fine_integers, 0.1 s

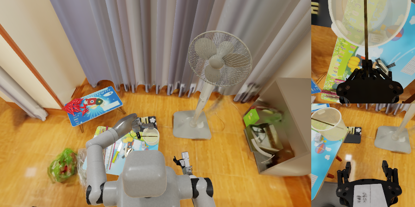R 264 -227 186, 81 13 -57, 16 -99 1, 70. L 469 80 127, 2 -7 -100, -97 -23 0, 5. Camera -103 -13 1482, 55 -4 -84, -5 -100 1
26423,-22732,18615,-27134,-2170,-14268,6980,46856,7967,12698,24230,-19205,894,474

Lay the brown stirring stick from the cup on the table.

26423,-22732,18615,-27135,-2171,-14268,6980,46604,9958,14610,23479,-18622,2557,0
